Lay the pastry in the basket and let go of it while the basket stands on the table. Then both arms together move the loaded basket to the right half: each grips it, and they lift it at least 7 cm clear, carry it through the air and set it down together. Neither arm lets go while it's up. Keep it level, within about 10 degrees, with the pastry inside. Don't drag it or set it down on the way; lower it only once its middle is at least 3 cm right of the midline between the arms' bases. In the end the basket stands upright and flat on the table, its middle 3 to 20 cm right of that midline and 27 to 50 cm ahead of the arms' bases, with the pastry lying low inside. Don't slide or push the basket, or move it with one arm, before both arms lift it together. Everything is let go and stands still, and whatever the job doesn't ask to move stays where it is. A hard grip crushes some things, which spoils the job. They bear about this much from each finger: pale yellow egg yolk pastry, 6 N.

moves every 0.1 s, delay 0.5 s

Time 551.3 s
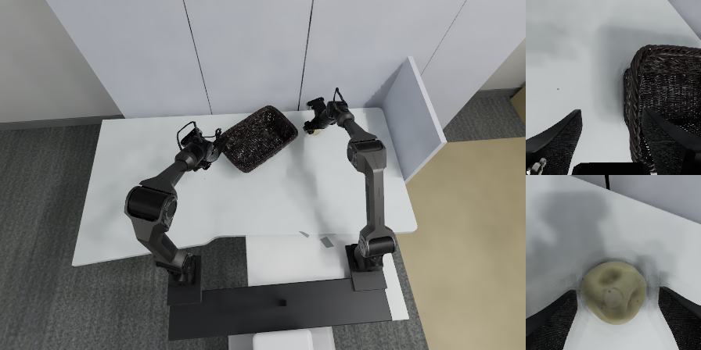C563 R558766447483592534591501542084 L458734394505591541574469560061

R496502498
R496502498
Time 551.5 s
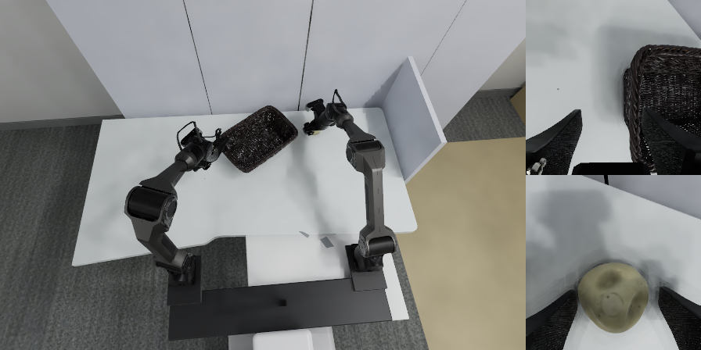C563 R558768448484592535591500542084 L458734394505591541574469560061

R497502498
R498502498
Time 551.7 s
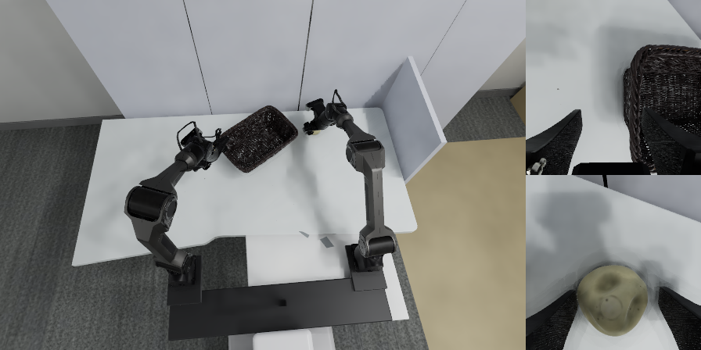C563 R558768448484592535591500542084 L458734394505591541574469560061

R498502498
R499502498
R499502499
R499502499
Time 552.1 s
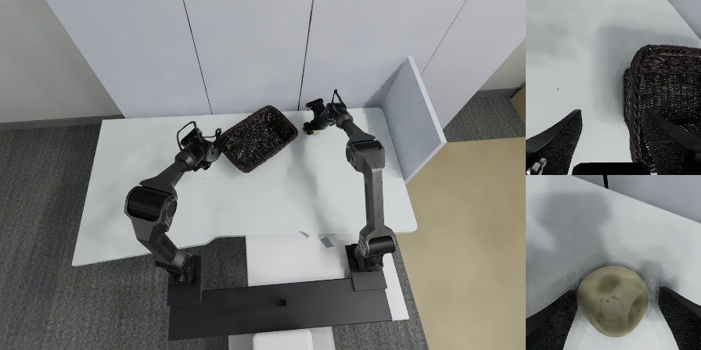C563 R557768449483592535591500542084 L458734394505591541574469560061

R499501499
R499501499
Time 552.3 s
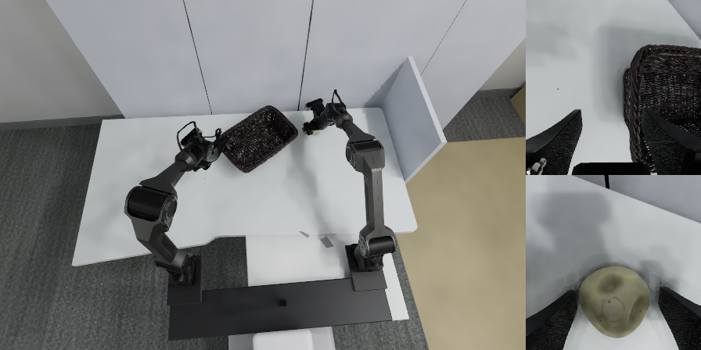C563 R557768449483592535591500542084 L458734394505591541574469560061

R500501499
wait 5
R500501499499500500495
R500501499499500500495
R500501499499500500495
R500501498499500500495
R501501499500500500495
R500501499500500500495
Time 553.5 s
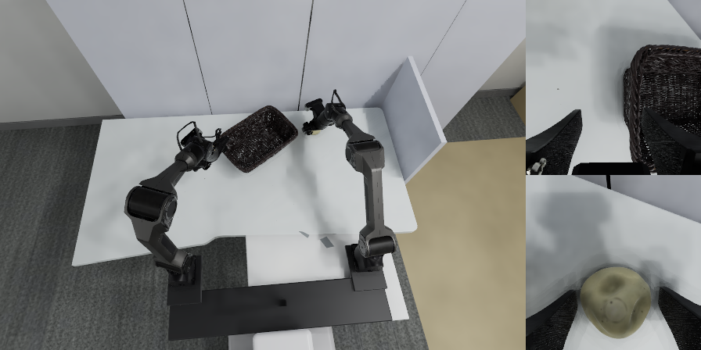C563 R557768449483592536591500542081 L458734394505591541574469560061

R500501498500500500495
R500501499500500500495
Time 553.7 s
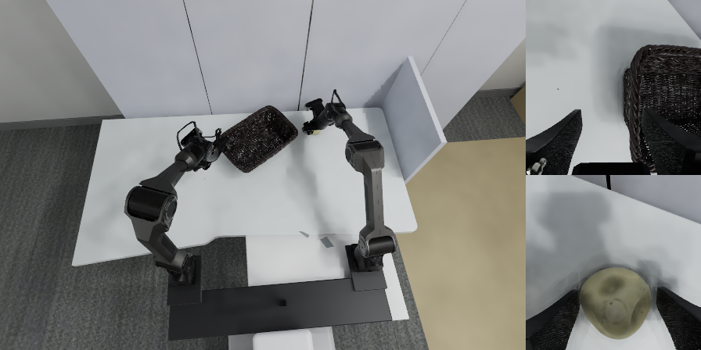C563 R557768449483592535591500542079 L458734394505591541574469560061

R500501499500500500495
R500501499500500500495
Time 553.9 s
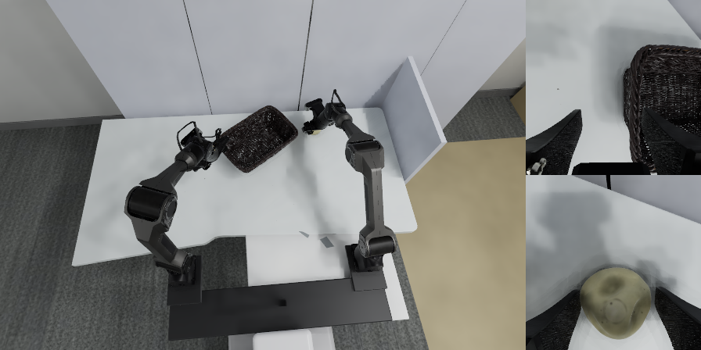C563 R557768449483592535591500542075 L458734394505591541574469560061

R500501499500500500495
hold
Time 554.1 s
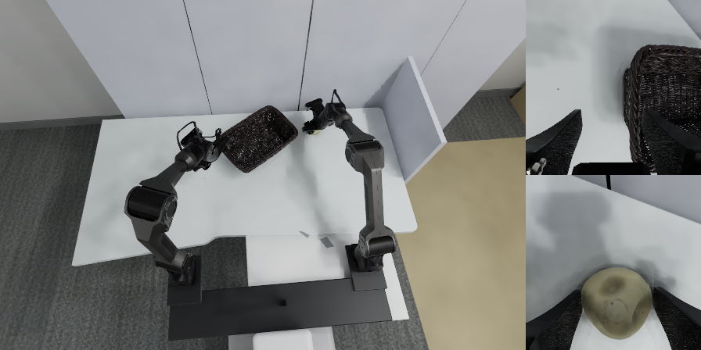C563 R557768449483592535591500542072 L458734394505591541574469560061

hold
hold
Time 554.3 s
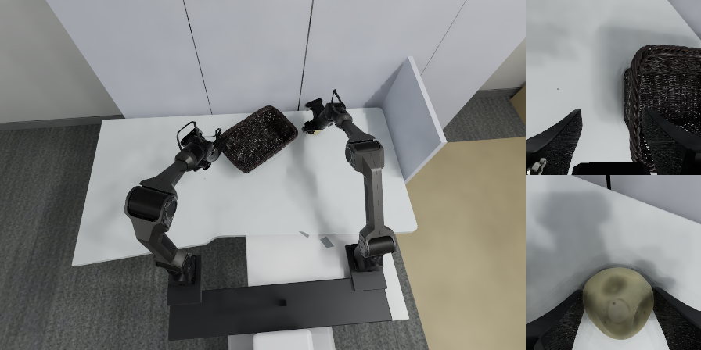C563 R557768449483592535591500542068 L458734394505591541574469560061

hold
hold
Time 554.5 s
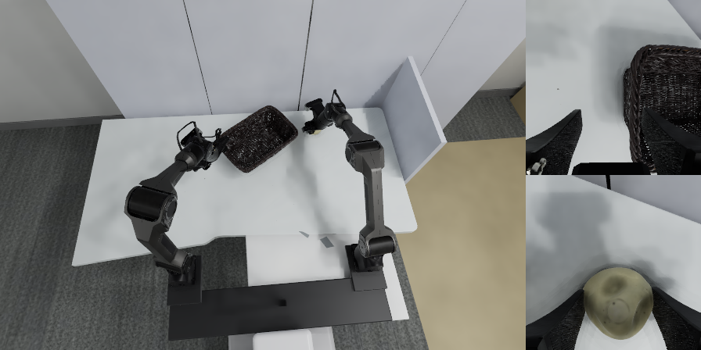C563 R557768449483592536591500542065 L458734394505591541574469560061

hold
hold
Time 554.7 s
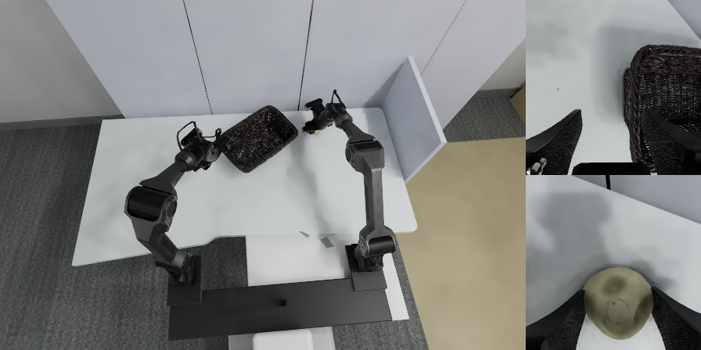C563 R557768449483592536591500542064 L458734394505591541574469560061

hold
R500492499
R500484499
R499464498
R497443500
R491422503507501501500
R485408506512501501500
R483415506514501501500
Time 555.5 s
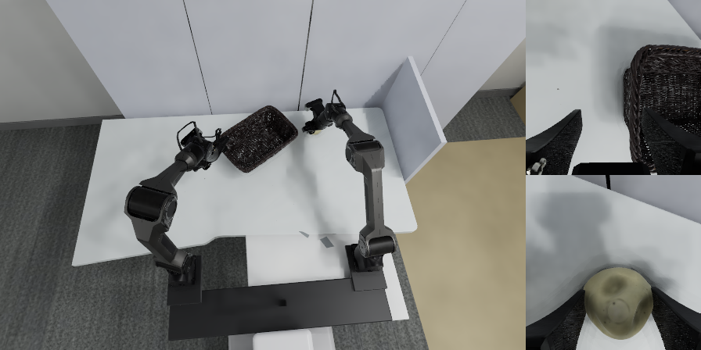C563 R557768448483592535591500542064 L458734394505591541574469560061

R483429503513501501500
R491453505510501501500
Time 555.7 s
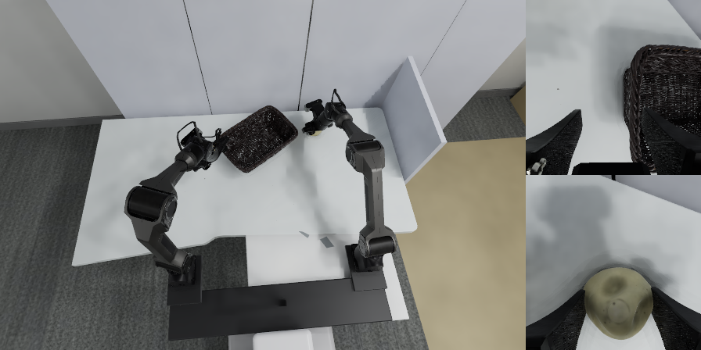C563 R556765444483594529590503543064 L458734394505591541574469560061

R498471505507501500500
R503482506505501500500
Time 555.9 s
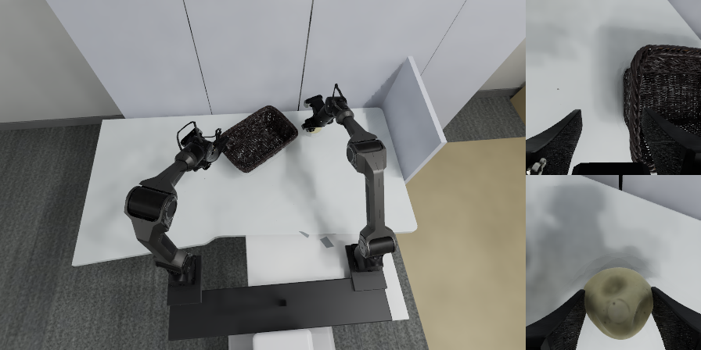C563 R555756444483593531590503543064 L458734394505591541574469560061

R505485507504501499500
R504483507505501500500
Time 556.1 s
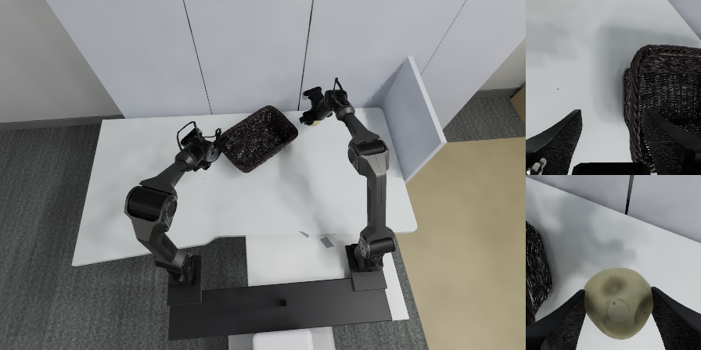C563 R551744444482591536590501543064 L458734394505591541574469560061

R504483508505501500500
R503483508505501500500
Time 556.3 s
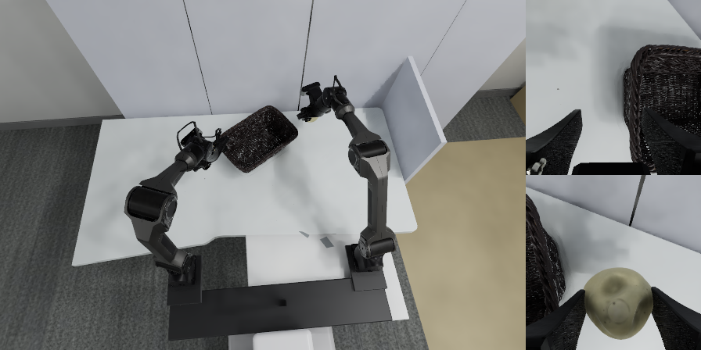C563 R548738444481590539590501543064 L458734394505591541574469560061

R503486507504501500500
R502491505
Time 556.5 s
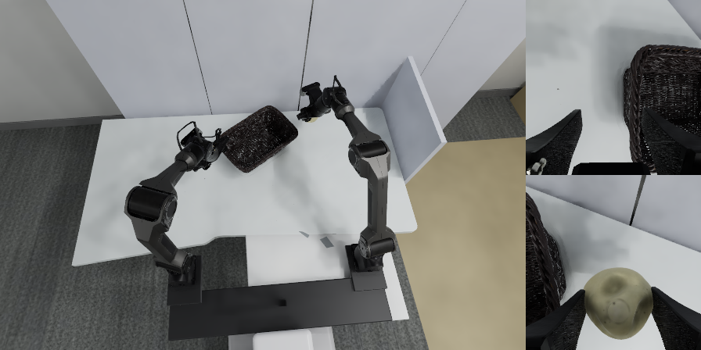C563 R548739443481590539590501543064 L458734394505591541574469560061

R501496503
hold
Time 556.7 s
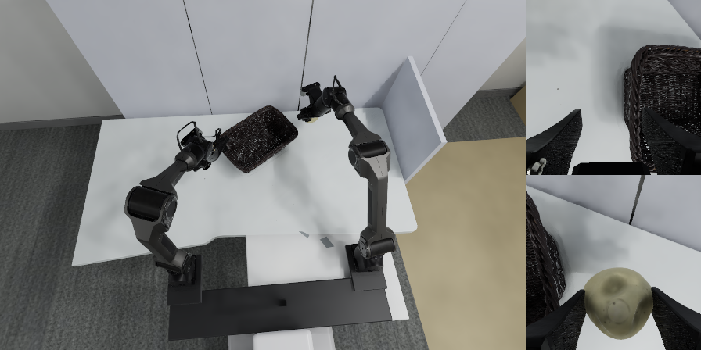C563 R549739443481590539590500543064 L458734394505591541574469560061

hold
hold
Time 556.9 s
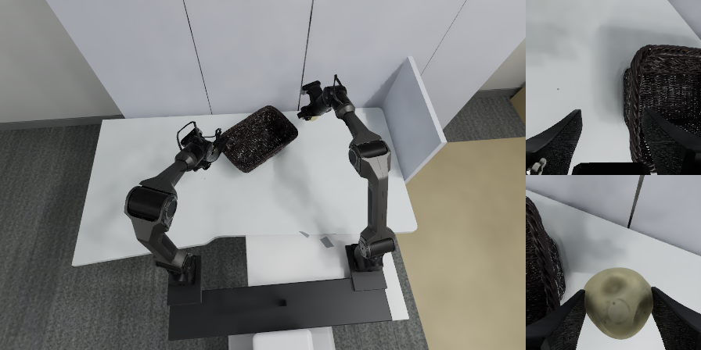C563 R549737444482589541591499542064 L458734394505591541574469560061

hold
R487500495
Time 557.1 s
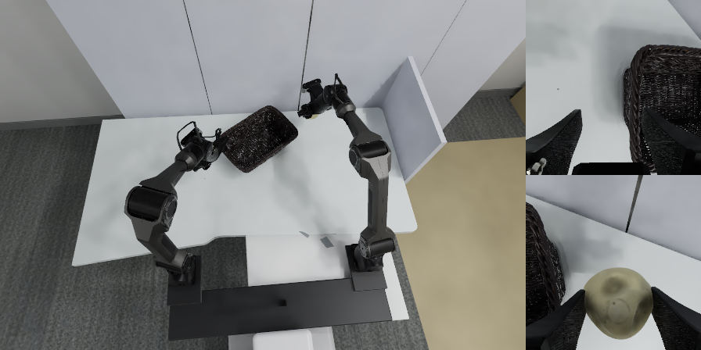C563 R549735445482589542591499542064 L458734394505591541574469560061

R474500491500499501500
R454499483500498501500
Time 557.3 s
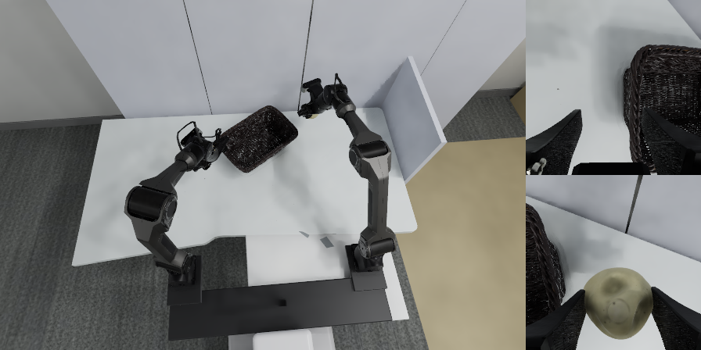C563 R549735445482589542591499542064 L458734394505591541574469560061

R437499478499497501500
R429499474499497501500
R427499473499497502500
R428498473499498502500
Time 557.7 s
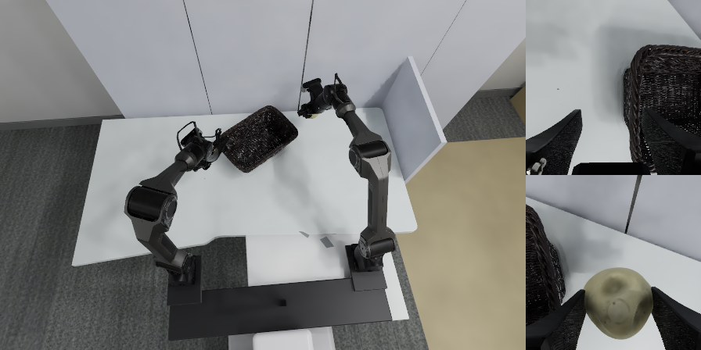C563 R548734445482589543591499541064 L458734394505591541574469560061

R429499474499498501500
R432511474497498500500
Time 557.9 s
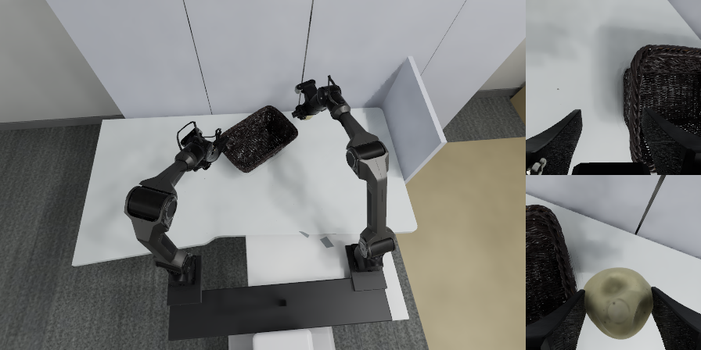C563 R538734441481589542590499543064 L458734394505591541574469560061

R435522473495498498500
R454546479491499495500
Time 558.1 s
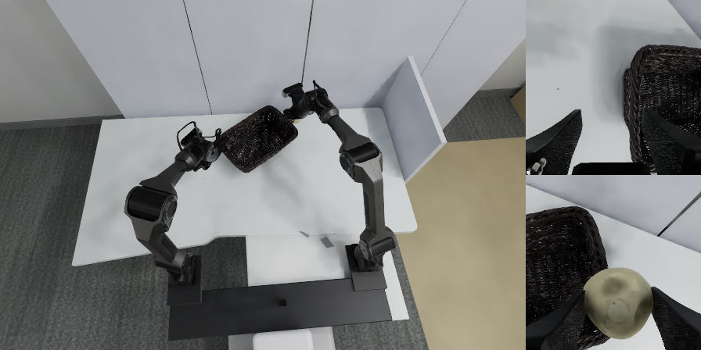C563 R528733437480588542590500544064 L458734394505591541574469560061

R471566485489500493500
R488573491489500492500
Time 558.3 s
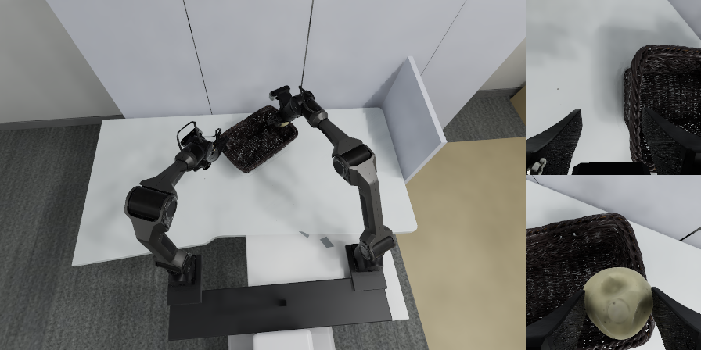C563 R513731432477587543589501546064 L458734394505591541574469560061

R499573495491501493500
R502555497494500495500
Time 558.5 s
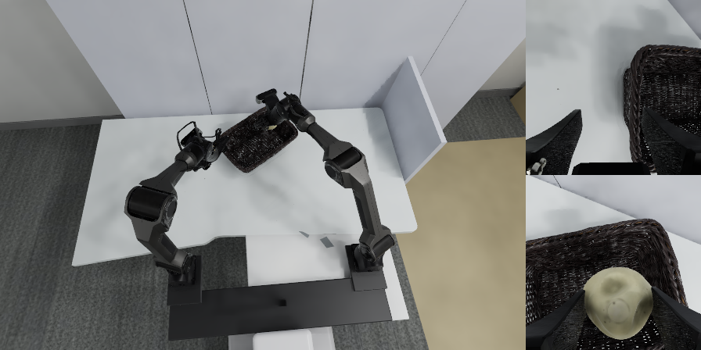C563 R504731429476587542588502547064 L458734394505591541574469560061

R501539499497500498500
R500527501
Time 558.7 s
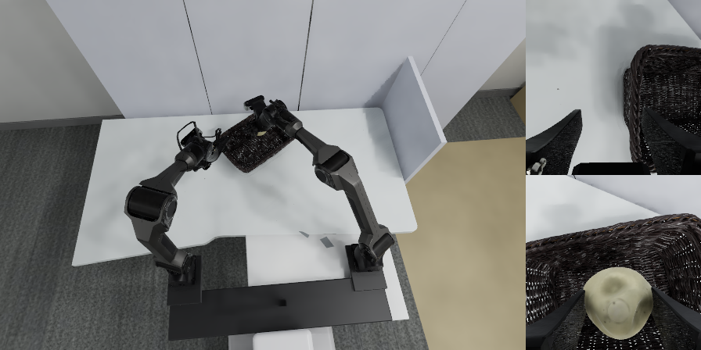C563 R495738425477589539588502548064 L458734394505591541574469560061

R500522501
R502518500
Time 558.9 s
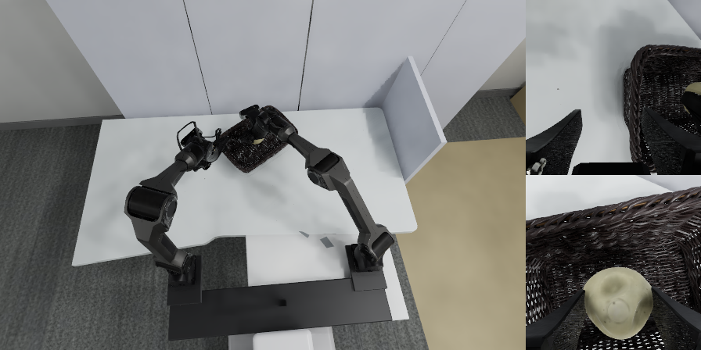C563 R493750423481592533588501548064 L458734394505591541574469560061

R503515498
R503512498
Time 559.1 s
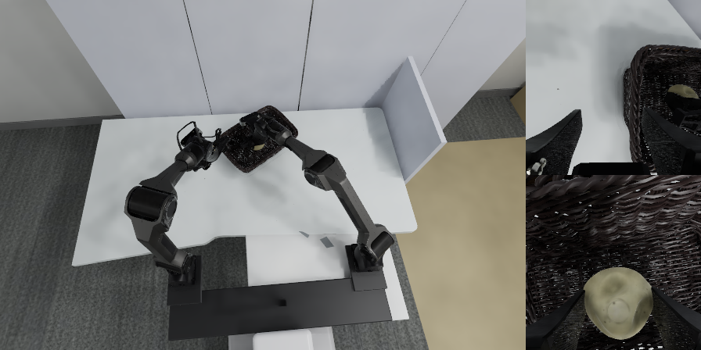C563 R494759423484594530588500548064 L458734394505591541574469560061

R503510498
R502509498
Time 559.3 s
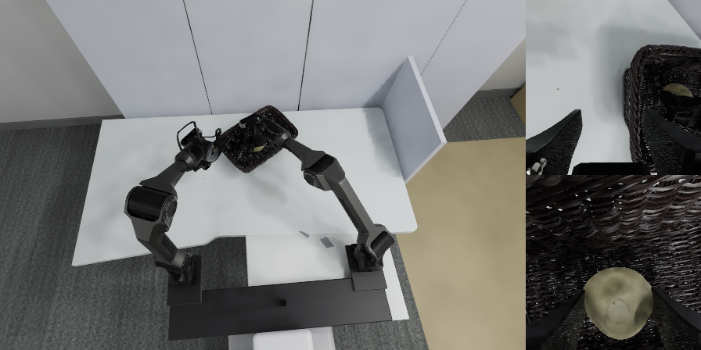C563 R493761423483594531588500548064 L458734394505591541574469560061

R502510498
R502509498
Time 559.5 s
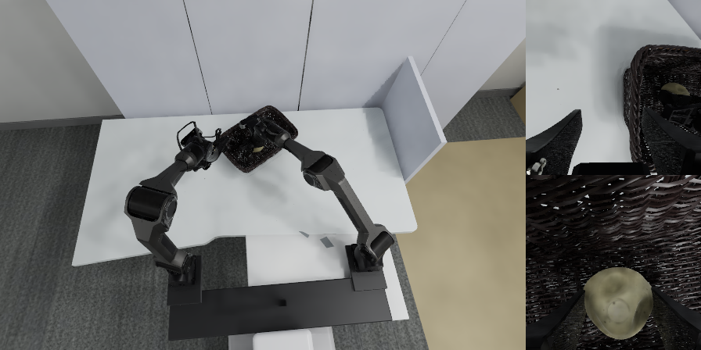C563 R493762423483594531588500548064 L458734394505591541574469560061

R502506499
R501503500
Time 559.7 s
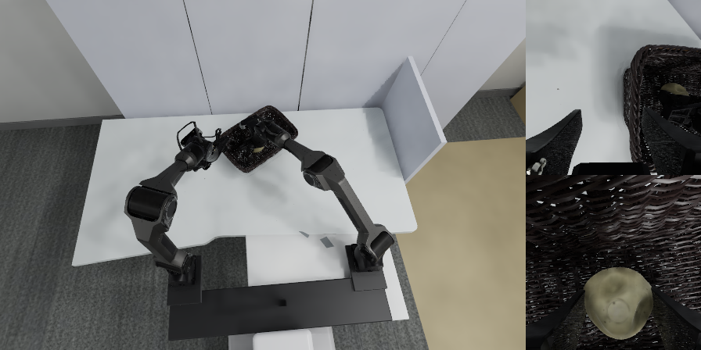C563 R493763423483594531588500548064 L458734394505591541574469560061

hold
hold
hold
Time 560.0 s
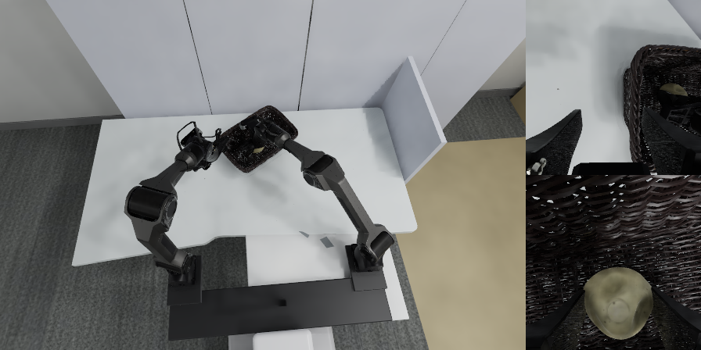C563 R493764423483594530588500548064 L458734394505591541574470560061

hold
R500499500501500500515
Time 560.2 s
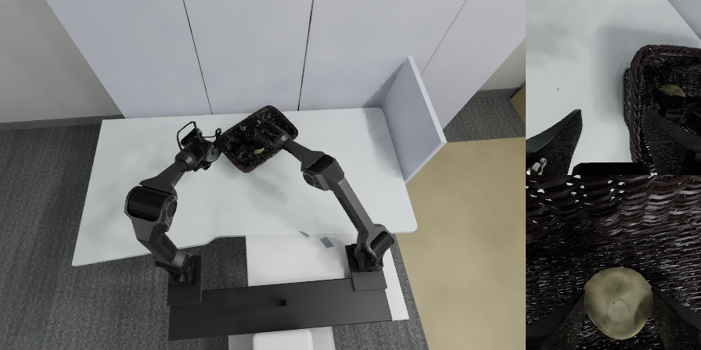C563 R494765423484594530588500548064 L458734394505591541574470560061

R500499500501500500515
R500499500500500500507
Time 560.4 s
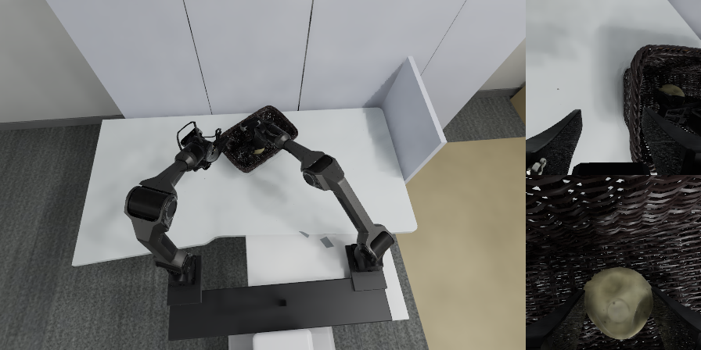C563 R494765423484594530588500548064 L458734394505591541574470560061

hold
hold
R500498500
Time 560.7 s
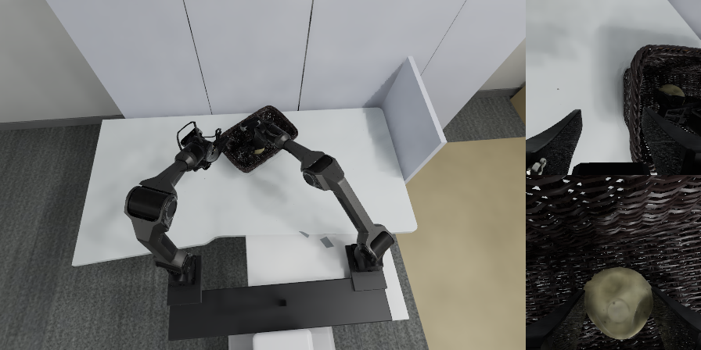C563 R494765423484594530588500548067 L458734394505591541574470560061

hold
hold
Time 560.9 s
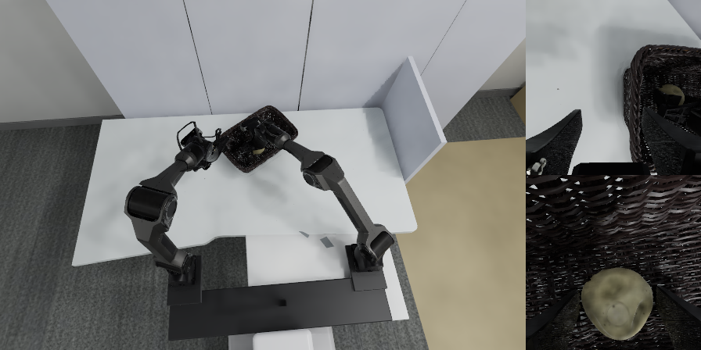C563 R494766423484594530588499548078 L458734394505591541574470560061

R500491499
R500483499
R500464499501500501500 L502500501
R499447499502499503500 L504500501
R499430500505498507500 L507500503
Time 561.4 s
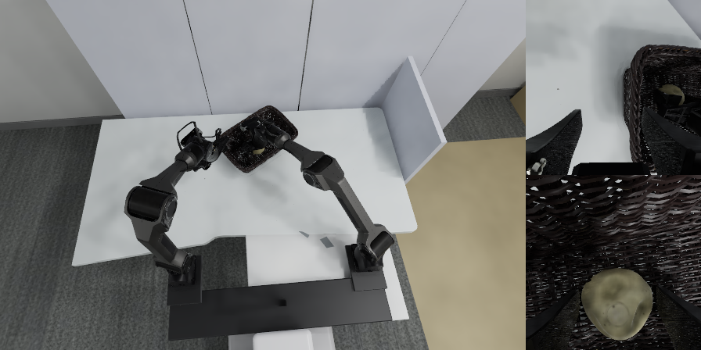C563 R494765423484594530588499548078 L458734394505591541574470560061

R499421500507497510500 L508499504
R517432503507495514500 L510498506
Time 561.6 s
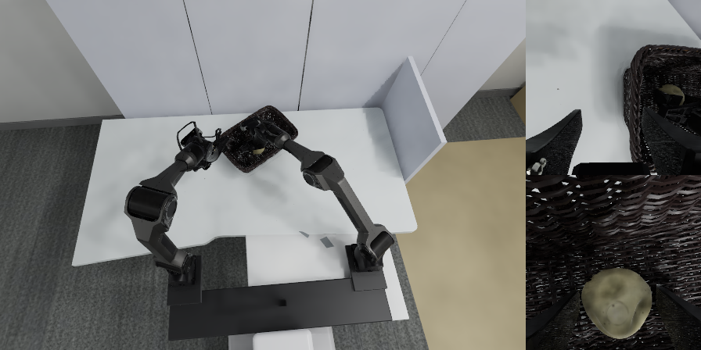C563 R494765423484594530588499548078 L458734394505591541574470560061

R536448507506494515500 L511497507
R556479514504494515500 L511497507
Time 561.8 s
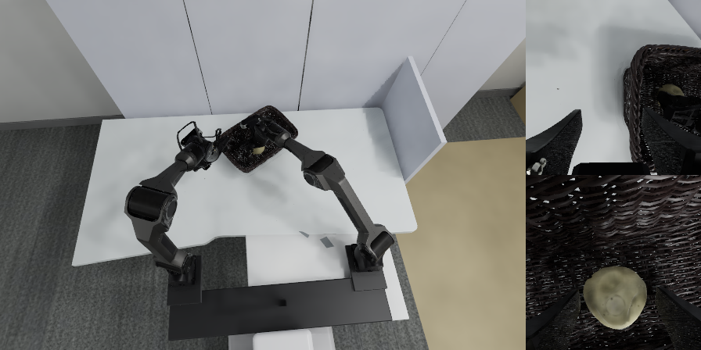C563 R495757423484594531588499547078 L459735393505591540574470560061

R566501519503494515500 L511497506
R569513519502493514500 L510497506
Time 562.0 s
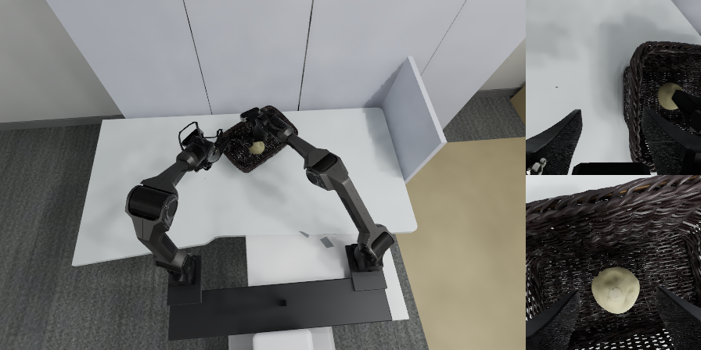C563 R493744424478591534587503548078 L460735394505592540574470560061

R568516519502493514500 L509497506500500501500
R556512515502494512500 L508497505
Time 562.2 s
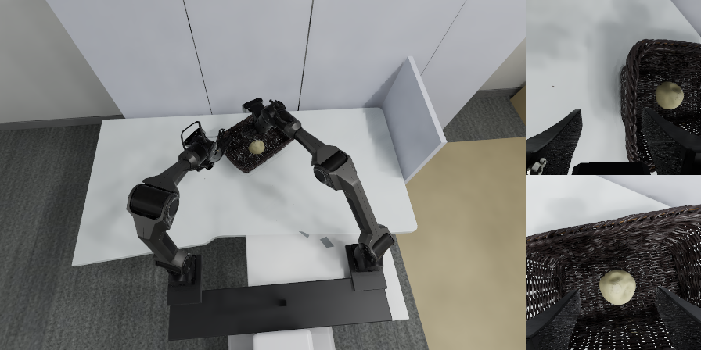C563 R496735423472589535586507551078 L461735394505591540574470560061

R545507512503495510500 L507497505
R524504506502496506500 L504496503
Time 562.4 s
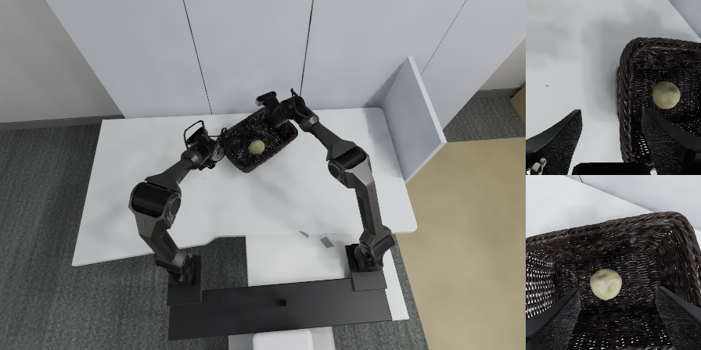C563 R507731426463586535584514553078 L463735395505591541574470559061

R507505499500496503500 L502496503
R497506495498497502500 L501497502
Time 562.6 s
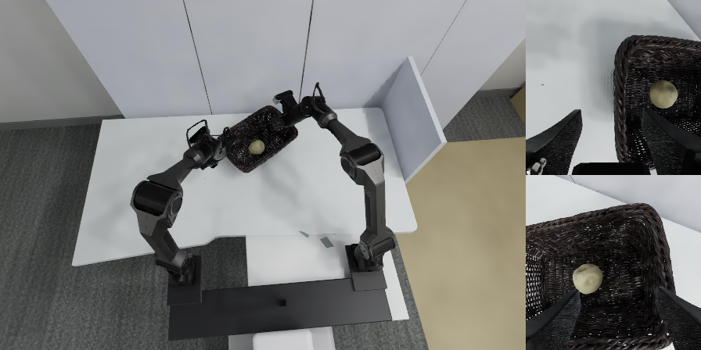C563 R522735431453583532580523556078 L465735396505591540575470559061

R495507495498498501500 L500497502
R496507496 L500497502
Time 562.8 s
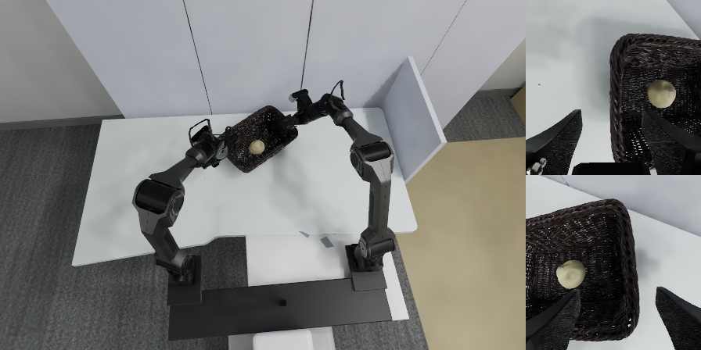C563 R530736434449579533578526557078 L466735397505591540575470559061

R497507496 L500497502
R497507496 L500497501
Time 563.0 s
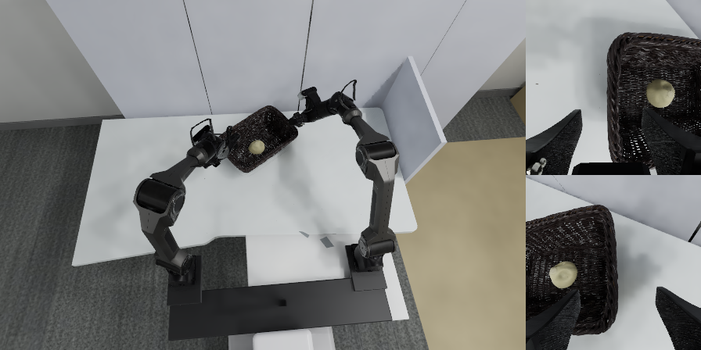C563 R535735436446577534576528559078 L467735397504591540575470559061

R498505497
R498502499
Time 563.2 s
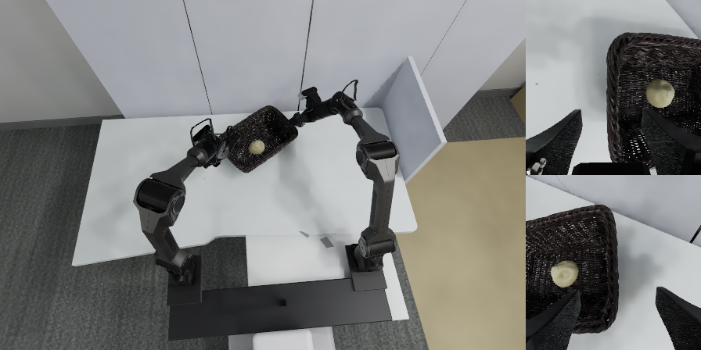C563 R534735436445577533575528559078 L467735397504591540575470559061

hold
hold
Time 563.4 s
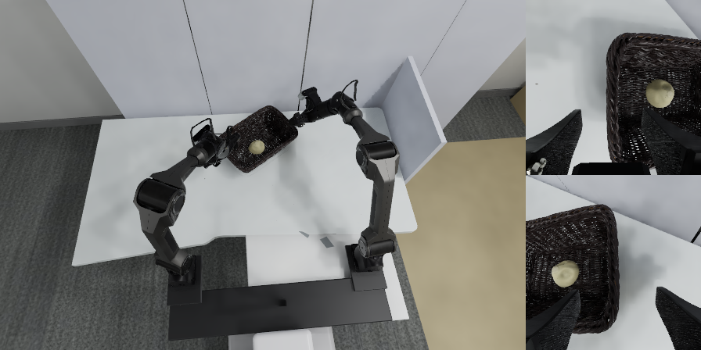C563 R534735436445577533575528560078 L467735397504591540575470559061

hold
hold
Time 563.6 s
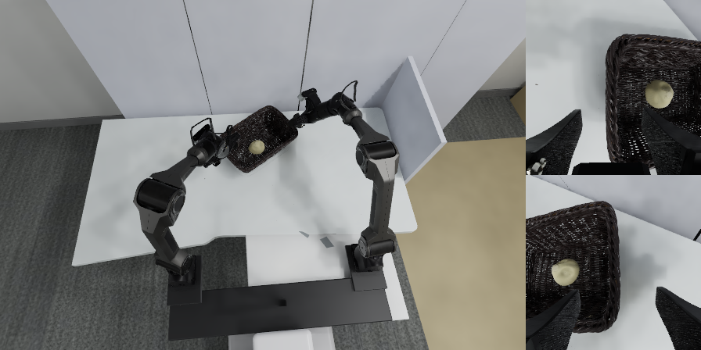C563 R534736435445577532575529560078 L467735397504591540575470559061

hold
R492510505499500500480 L501512506499500501500
